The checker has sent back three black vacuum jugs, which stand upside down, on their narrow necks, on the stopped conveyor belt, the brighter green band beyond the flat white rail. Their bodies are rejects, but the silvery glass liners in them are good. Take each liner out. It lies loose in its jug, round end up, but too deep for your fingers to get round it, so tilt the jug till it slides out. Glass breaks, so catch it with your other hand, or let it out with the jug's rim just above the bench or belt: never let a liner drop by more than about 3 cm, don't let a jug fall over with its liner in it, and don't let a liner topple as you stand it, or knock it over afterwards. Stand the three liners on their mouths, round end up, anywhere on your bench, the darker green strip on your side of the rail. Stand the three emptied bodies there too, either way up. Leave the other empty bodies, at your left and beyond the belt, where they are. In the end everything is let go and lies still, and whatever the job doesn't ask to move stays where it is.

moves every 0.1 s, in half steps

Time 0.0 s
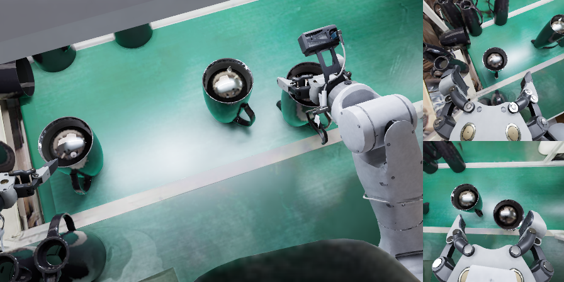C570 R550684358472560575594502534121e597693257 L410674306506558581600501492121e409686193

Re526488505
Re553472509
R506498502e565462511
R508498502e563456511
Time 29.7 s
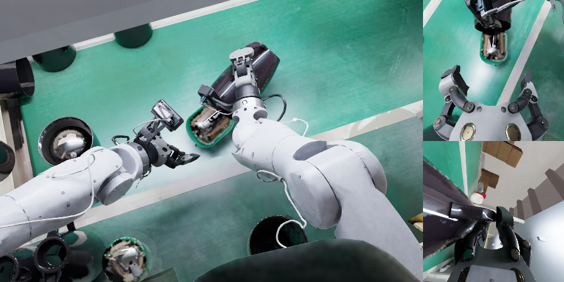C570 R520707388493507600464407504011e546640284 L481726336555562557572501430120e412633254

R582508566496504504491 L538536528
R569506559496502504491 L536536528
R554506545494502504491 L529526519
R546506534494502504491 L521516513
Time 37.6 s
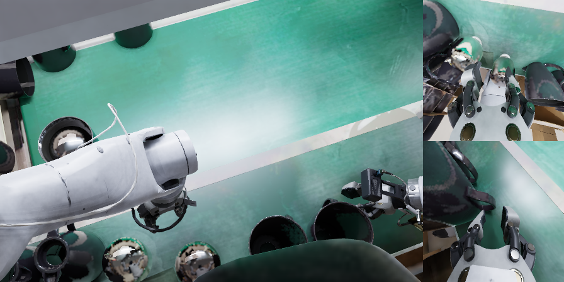C570 R581742298419559504518517597035e627629269 L471715283488597480587520544043e433602258

L435500527536468530487e525450483
L437504527536468528500
L433506527538468528500
L433508527538468528500e570464496
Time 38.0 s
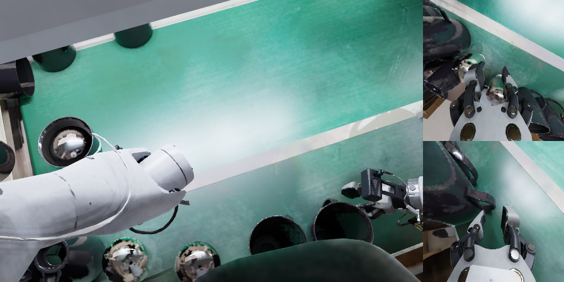C570 R581742298419559504518517597035e627629269 L459716290472596502569519570035e439594256

L429512526536466528500e576480504
L425514528536466530500
L427522524534466530500
L431528520534466528500
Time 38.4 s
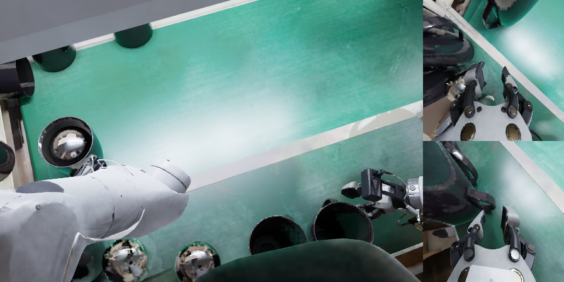C570 R581742298419559504518517597035e627629269 L445719296451585517545508589035e451595259

L433536519533466526500
L433542518531464526500e494582538
L439550513529464525500e476598539
L448560507527464521500
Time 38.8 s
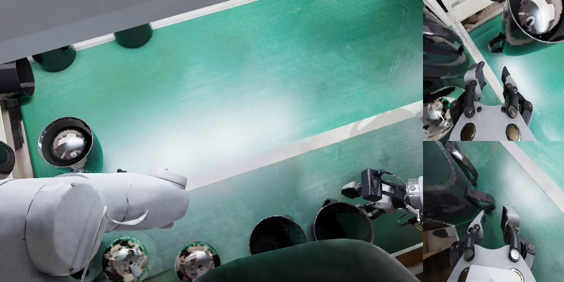C570 R581742298419559504518517597035e627629269 L431727301431569521520491598035e452610266

L462560502519472517500
L468556500515478515500e475594515
L476542499509486510500e458574506
L486538493502490502500
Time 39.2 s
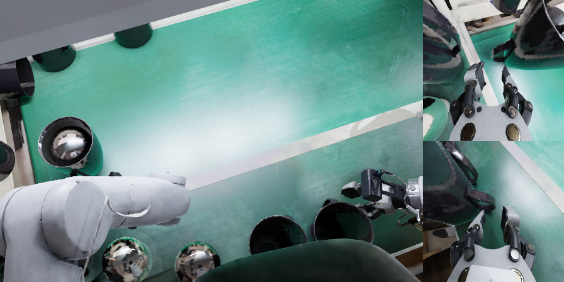C570 R581742298419559504518517597035e627629269 L425736302422560517508482598035e448626269

L496520498
L498508498e490510499
Le490504499
hold
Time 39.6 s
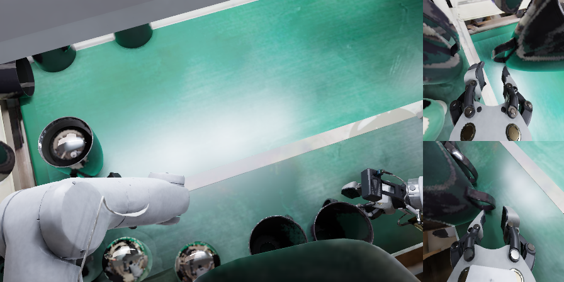C570 R581742298419559504518517597035e627629269 L425738302422560516507482598035e447629269

hold
hold
L478516503498500502500
L456532508498500504500
L442540509500498506500
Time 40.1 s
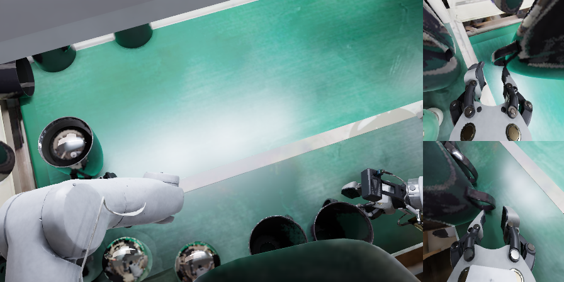C570 R581742298419559504518517597035e627629269 L420742303421559516507483598035e445632268

L444540509e468548492
L454534506e463542490
L460530502
L482516501500498500465
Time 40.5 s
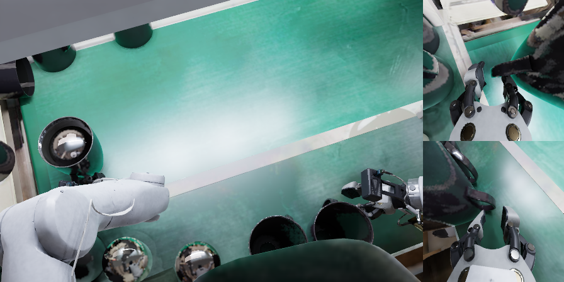C570 R581742298419559504518517597035e627629269 L411748304420558516507483598029e441639267

L492504500500500500465
L500498500500500500478
L500498502500500500491
L498484504500500500492
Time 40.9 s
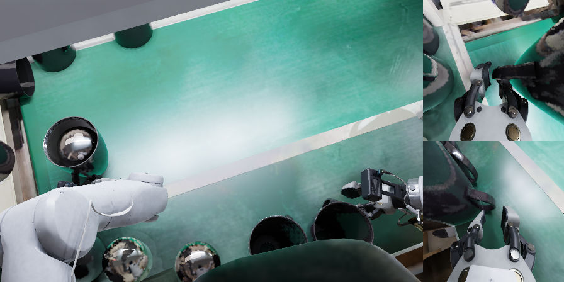C570 R581742298419559504518517597035e627629269 L411748304420558515507483598010e440639267

L498472508500500500492
L497476510
L498486508
L498494502
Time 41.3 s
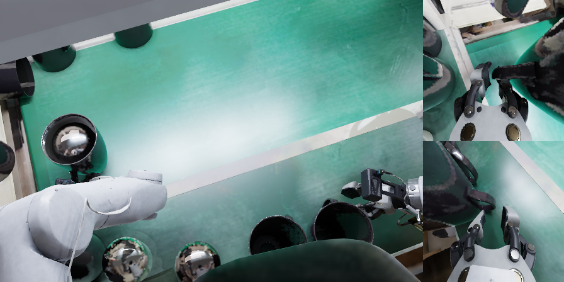C570 R581742298419559504518517597035e627629269 L411745305420559515507484598010e440637267

L498494504
L498494504
L498494504
L498494504
L498496504
L498494504
L498496504
L498496504
L498498504
L498498504
L498498502
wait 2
L498480502496506504492
L498462500492510508492
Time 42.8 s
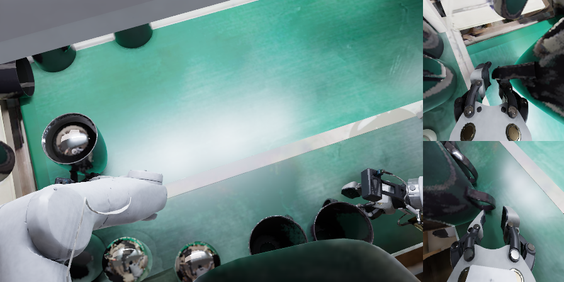C570 R581742298419559504518517597035e627629269 L411743304420558516509486599010e440635267

L496448506485522517492
L496444508479532523492
L497442512475538525492
L495442514473538525492
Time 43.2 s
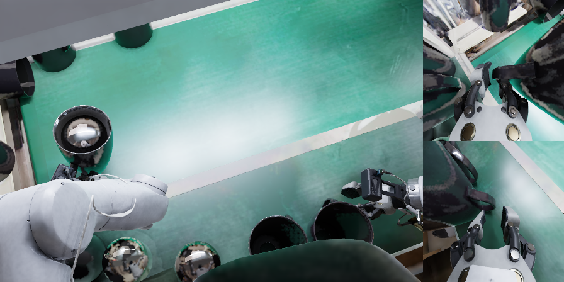C570 R581742298419559504518517597035e627629269 L410732305416548526532505595010e444628268

L497440522473538525492
L499440526473538525492
L504440532475540527492e544456500
L508442536475538527492e544456498
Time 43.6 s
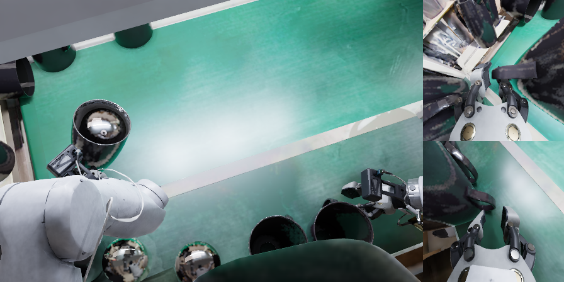C570 R581742298419559504518517597035e627629269 L410721310417540540553531579010e450619268

L512440541473538527491
L514440545475538525492
R516482503 L521442551475538525492
R530464508 L523446555475538525492
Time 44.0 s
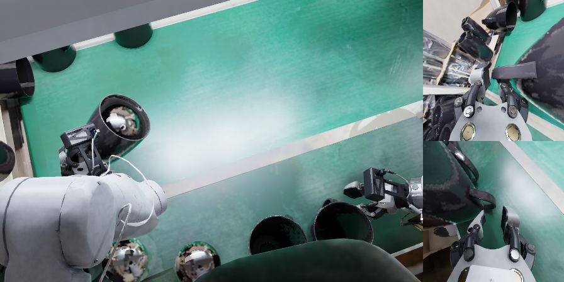C570 R583739298419559503517518597035e627628268 L414711320424535555564555553010e456612266

R512448531 L529448561475538525492
R489442551504500500500 L529452563473538527492e549466487
R445442567514502503500 L534456568475538527492e559474487
R418448574522504503500 L534456572475538529492
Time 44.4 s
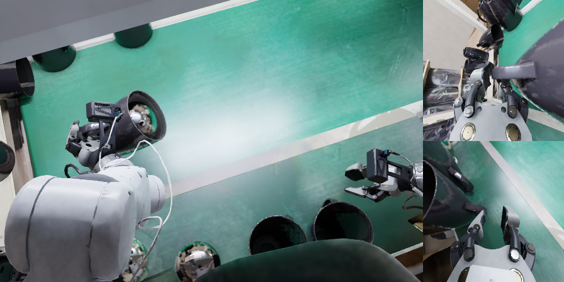C570 R578729309419558509520512597035e626621268 L421703332436535568563574521010e464606264

R394454572524504505540 L534462578477538527492
R385458570524504505540 L536470580477538527492
R379466562518504503540 L536480580477538527492
R377472556514504503540 L538486584477538529492e510510501
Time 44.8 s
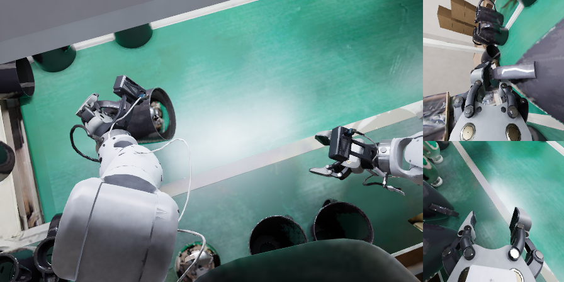C570 R556721324419554523525497597085e620618273 L429700348450538578550586489010e474607262

R374476549510504501540 L534498584477538529492e491520511
R372478545508504500529 L532512582477536525492
R376480534502502496513 L528528579477534525492
R381482526496500494500 L530538579479534525492e477556519
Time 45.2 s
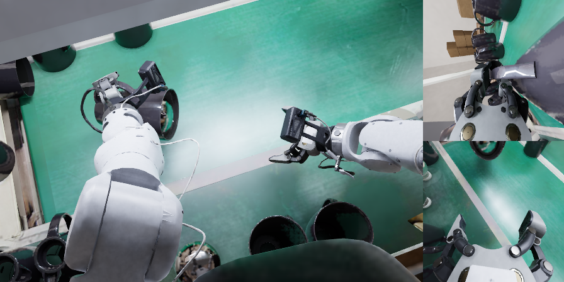C570 R533716334421554528529493595120e609616279 L437705364465545582526589462010e474614265

R399488513490500493500e447494525 L519548559485526519492e457556522
R416492506486500491500e451492521 L506556542491514511492
R442496499488500493500 L503548522494506506492
R460500498494498494500 L501532510e472530507
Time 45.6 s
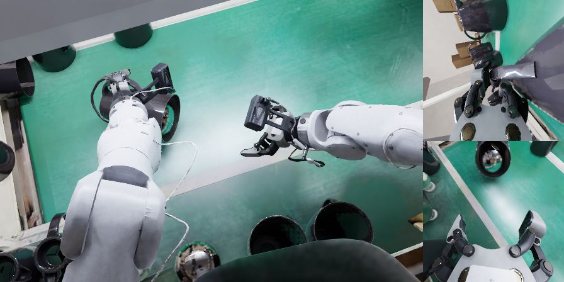C570 R518715336424560524530499595120e600615283 L439715371470549582515587454010e468624268

R482504497 L496512504e474510505
R492504496 L496502502
R498504498 L502496504
L500494504
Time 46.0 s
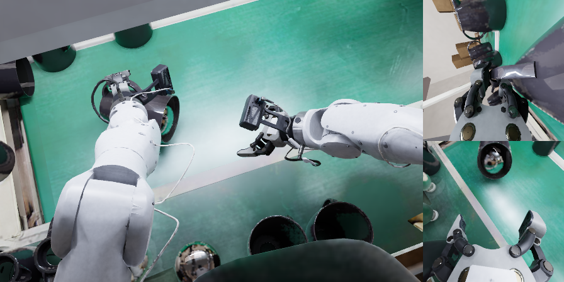C570 R517715336425561523529500596120e599615284 L439716371469549582516587454010e466625268

L500496502
R498502496
R498502496
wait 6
L510496497509502512492
L520494493515504525492
L539504484512504531492
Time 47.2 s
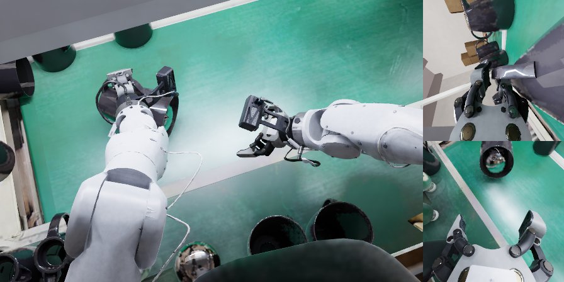C570 R517715335425561523529500596120e599615284 L441713371465538586505592461010e470628268

L547506480510502536492e536532494
L553498483510502536492e530530492
L553498483508500530492
L555492485507502528492
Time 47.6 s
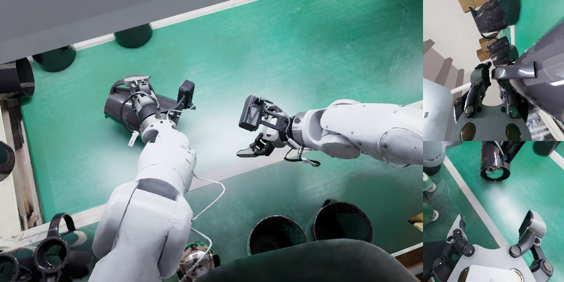C570 R517715335425561523529500596120e599615284 L450712368458522588481593468010e476633266

L551488485507502526492
L541490486507500522492
L535494488505500518492
L522500493503500512492
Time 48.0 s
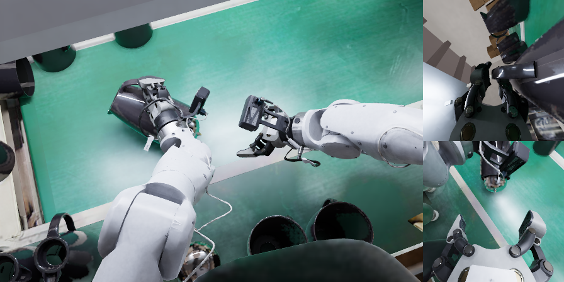C570 R517715335425561523529500596120e599615284 L458708366455510589466590473010e477637266

L512502495500500506491
L490504501
L472506505e458504510
R478518507 L443506515e435506515
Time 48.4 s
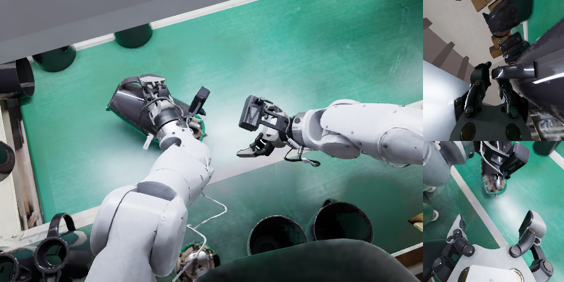C570 R516716336425561523530500596120e597616284 L456708367456508590464589474010e473637267

R457536514 L419510518
R435556517 L407508523498498496492
R421566520 L401508525498498494492
R425564516 L403502523e428510504
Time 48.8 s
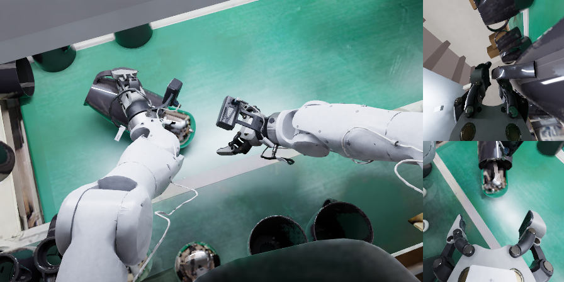C570 R503726340425561524530500595120e587625289 L439708372456510589466590473010e461639269

R433556514 L413502521498498496492e432512500
R454540510 L431506516498498492492
R468526506 L447506513498498492492
R486512505 L472506503
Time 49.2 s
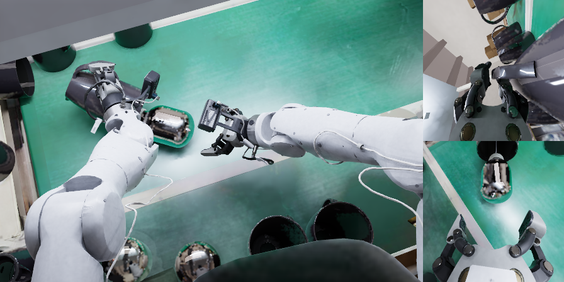C570 R495733342425561523529500596120e579633291 L427708376456513589470591472010e452640269

R494504502 L488506499
L500506498
L500506498
L500506496
L500506496
